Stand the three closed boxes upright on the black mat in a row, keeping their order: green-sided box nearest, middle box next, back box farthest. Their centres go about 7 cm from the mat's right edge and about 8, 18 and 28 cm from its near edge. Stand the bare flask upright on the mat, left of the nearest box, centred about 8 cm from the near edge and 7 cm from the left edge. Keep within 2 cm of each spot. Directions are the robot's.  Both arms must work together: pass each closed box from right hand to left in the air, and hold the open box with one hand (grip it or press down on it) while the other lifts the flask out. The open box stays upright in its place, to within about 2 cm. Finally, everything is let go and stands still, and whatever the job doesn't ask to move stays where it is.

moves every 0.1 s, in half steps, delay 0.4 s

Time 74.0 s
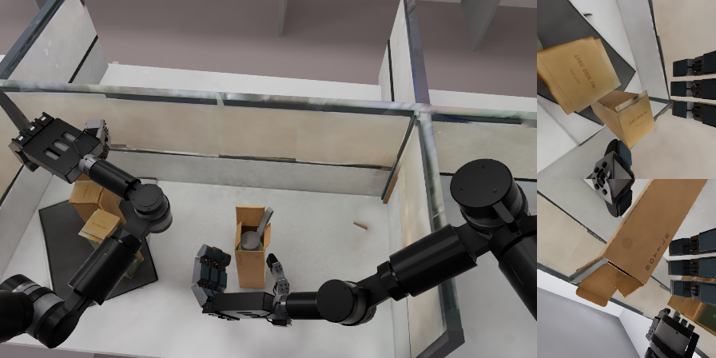C554 R493719353512493599599512489086e586630326 L389696409498598519401501487091e407687307

R500502502500500500479
R500502502500500500479
R498504502500500500505
R498504500
R498504500
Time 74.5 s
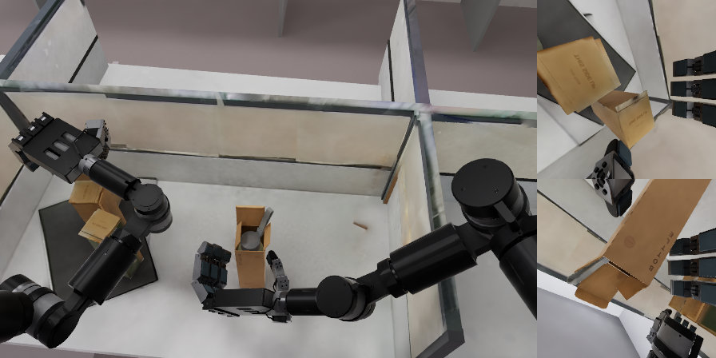C554 R493719354512493599599512489086e586630326 L389696409498598519401501487091e407687307

R498506500
R498506500
R498504500
R498504500
R500504500
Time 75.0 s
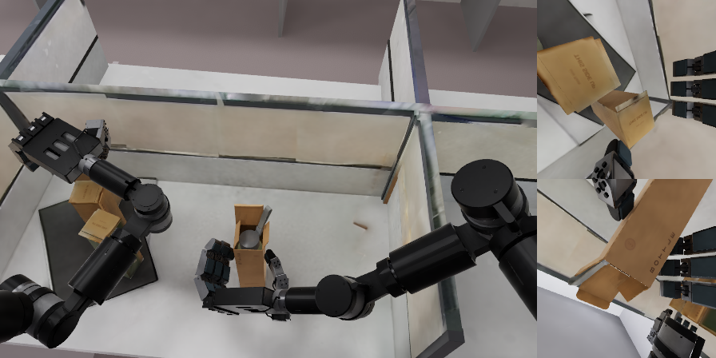C554 R493719355512493599599513489064e586631326 L389696409498598519401501487091e407687307

R500502500498500500489
R502500500498500500489
hold
hold
hold
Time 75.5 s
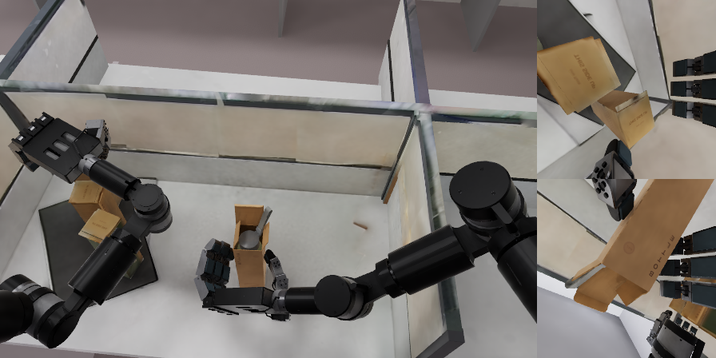C554 R493720356512493599599513489058e586632326 L389696409498598519401501487091e407687307

hold
L504496504502502500500e500502498
L515486511506506501500e502502496
L528468520512514503500e503502494
L543450528516520503500e505504490
L559434535522526504500e509504489
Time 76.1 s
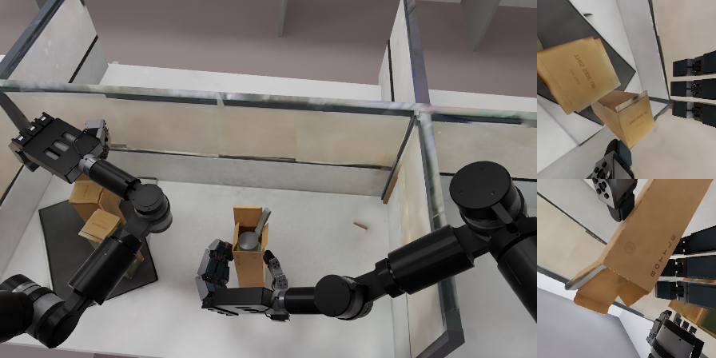C554 R493720355512493599599513489052e586632326 L389696409498598519401501487091e407687307

L575420536527530506500e511504487
L589406532529534508500e513504483
L603392525531540507500e514506481
L615384512533544509500e514506477
L626382497533544513500e516506477
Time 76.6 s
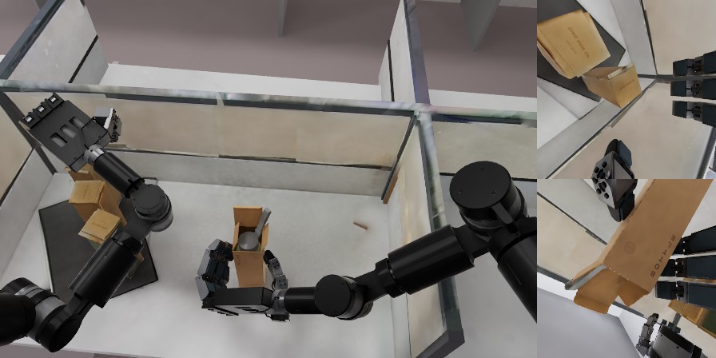C554 R493720356512493599599513489052e586632326 L398685416501595532400500501091e408688306

L633382482531544515500e518504476
L638386466529546516500e518504474
L638396452526546518500e517506470
L635408440522544522500e519504470
L628424431518542523500e517504470
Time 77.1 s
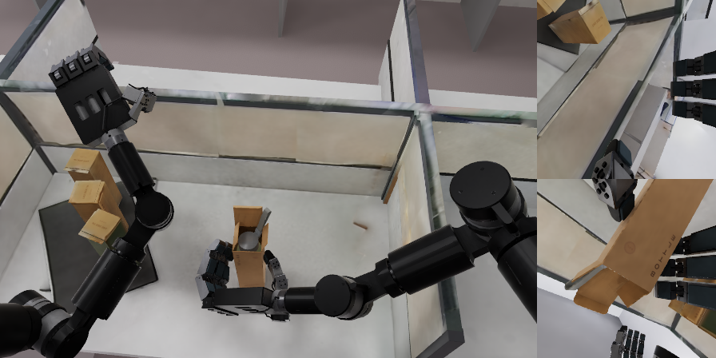C554 R493720356512493599599513489052e586632326 L430653420512580559409485539091e412689300

L618444425512540525500e517504468
L608464424508536525500e517502468
L594482428502530526500e517502470
L576500433498524526500e517500470
L561512440494522525500e516500471
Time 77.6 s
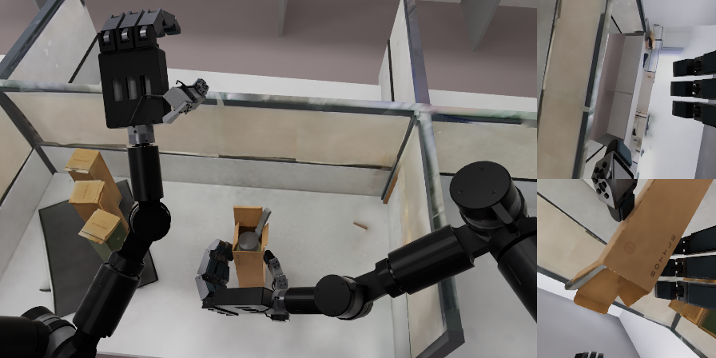C554 R493720356512493599599513489052e586632326 L466628405526569567437460566091e417690293

L542526450488516525500e516500471
L526536458484510525500e516498473
L513542465482506522500e514498475
L500544472481502518500e512498477
L492544477481500514500e510498477
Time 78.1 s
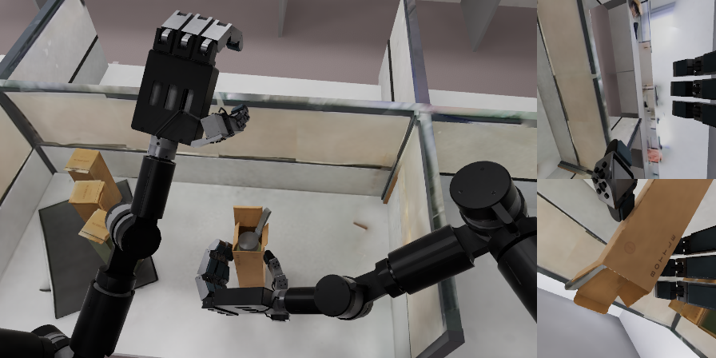C554 R493720356512493599599513489052e586632326 L487625387527576560466449579091e421691285

L486544481481498512500e510498479
L482542483481498510500e509498483
L481536486483496508500e507498487
L481528490486496505500e507498489
L485520493490496505500e505498492
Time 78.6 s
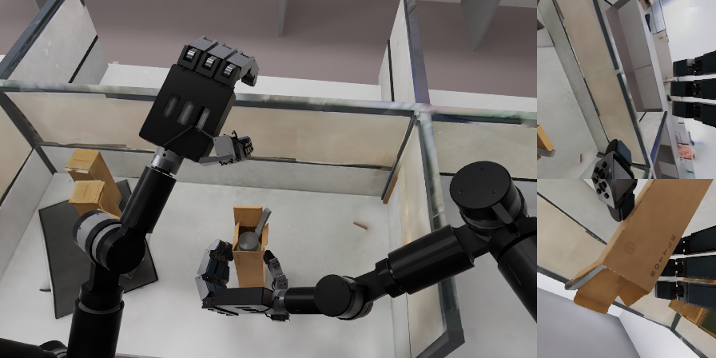C554 R493720356512493599599513489052e586632326 L489636379516588545477459588091e424690279

L492512495494498503500e504498496
L496506498e502500498
hold
hold
hold
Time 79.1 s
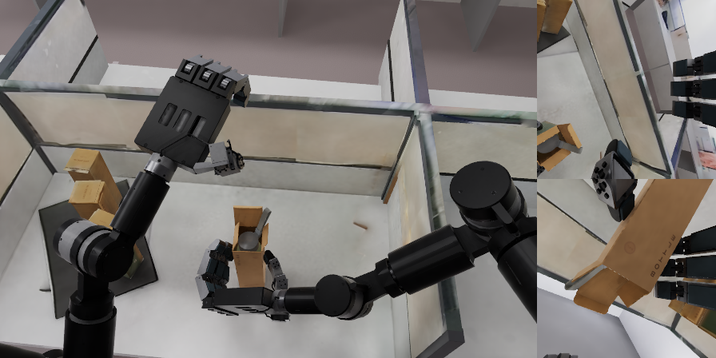C554 R493720356512493599599513489052e586632326 L485643376510593534477469592091e426690276

hold
L510508499498504504500e499500510
L538532497493514515500e498496526
L569562490488528529500e498492546
L589586480486540543500e496486567
L588600470487548555500e493478581
L573606464489556561500e492472589
L549606462491560563500e490464591
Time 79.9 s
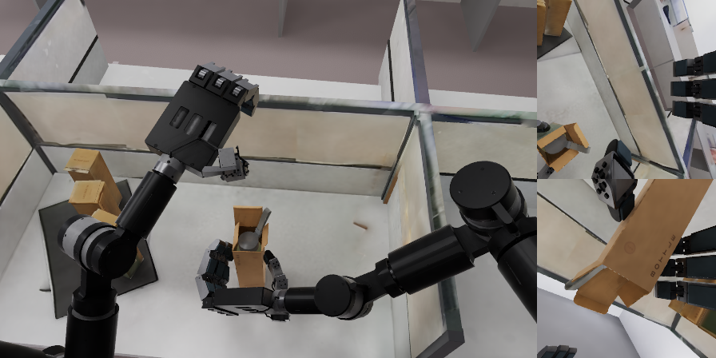C554 R493720356512493599599513489052e586632326 L487647376505595531482470594091e426689277

L521594464493560561500e488460587
L497576470495556553500e487458579
L482556479496550543500e486460567
L479536486497538530500e488466551
L485518491498522518500e493478531
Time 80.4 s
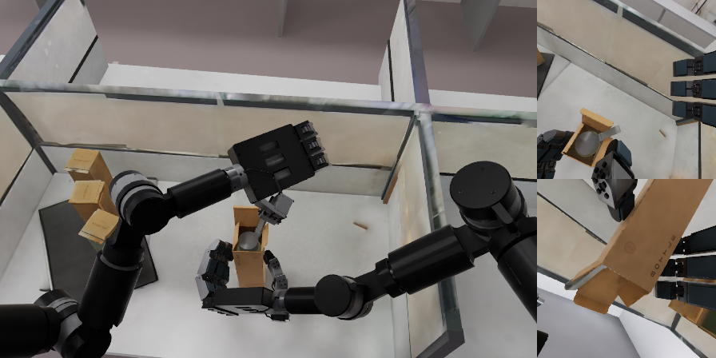C554 R493720356512494599599513489052e586632326 L508676367466589529543488589091e424683299

L494506499499508506500e499490512
hold
hold
hold
hold
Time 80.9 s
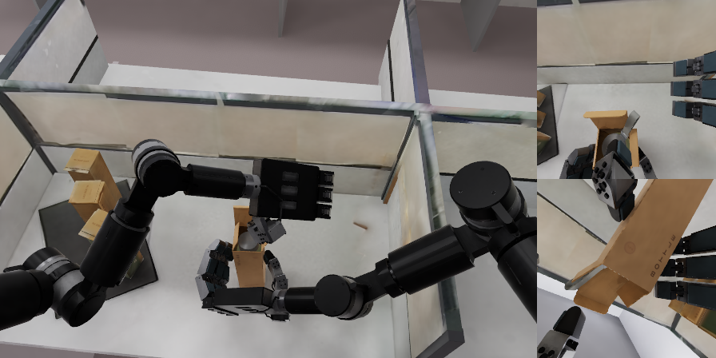C554 R493720356512494599599513489052e586632326 L505688363452578541572507569091e421675313

L492510503500498500468
L488520505500496500468
L485526507500494500508
L488518503
L492518505500498500494
L493524507500500500494
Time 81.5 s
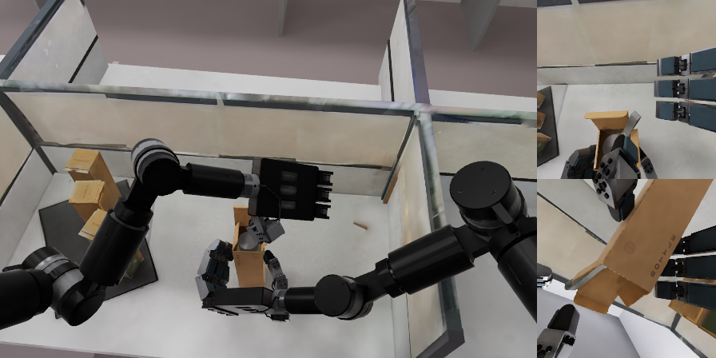C554 R493720356512494599599513489052e586632326 L504688363452578541571508570055e420675313

L493526507
L493524507
L493522507
L496512502
L500504500500500500460
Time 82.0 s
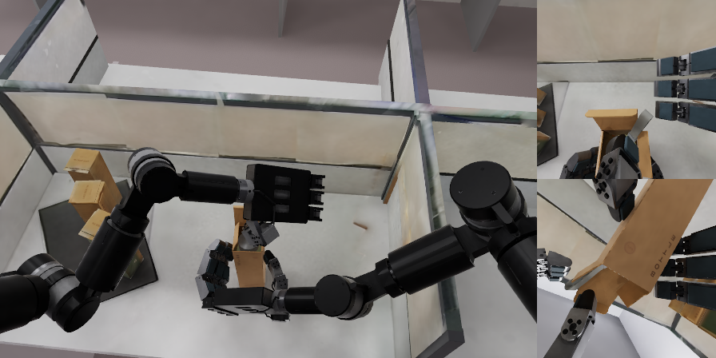C554 R493720356512494599599513489052e586632326 L501693364451577540570507571053e418678312

L500500500500500500460
L500500500500500500496
L500500500500500500488
hold
hold
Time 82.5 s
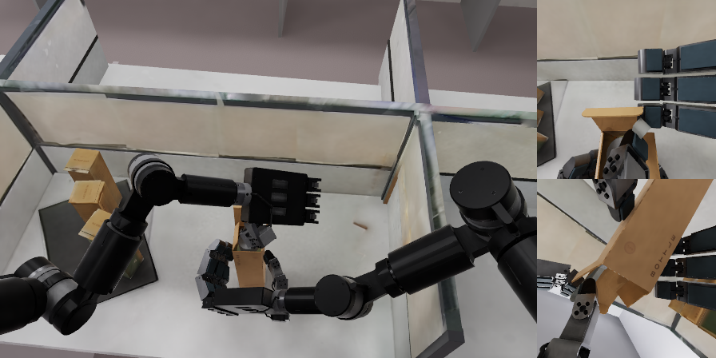C554 R493720356512494599599513489052e586632326 L500698365451578540570508571009e416680311

hold
L498488498
L494478497
L494472497
L492472497
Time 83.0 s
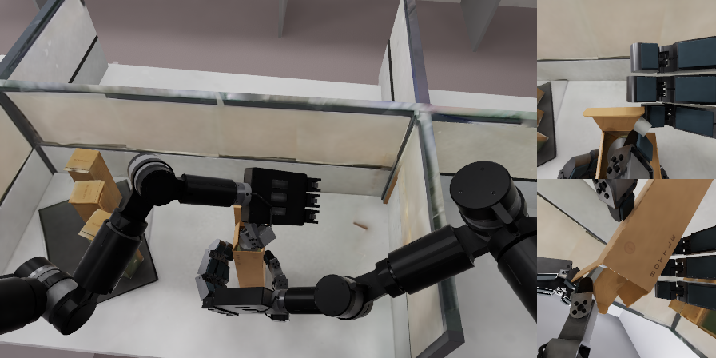C554 R493720356512494599599513489052e586632326 L500698366451577540570508571000e416680311

L492472499
L492472497
L494478499
L498490500
hold
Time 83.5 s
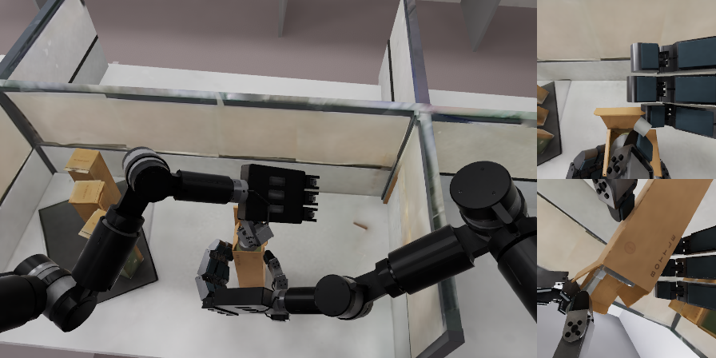C554 R493720356512493599599513489052e586632326 L499694364451578539570509571000e416679312

hold
hold
L500482500e505492508
L498434498496500496500e512468525
L492376495491502491500e520436548
L482326483491504487500e525408562
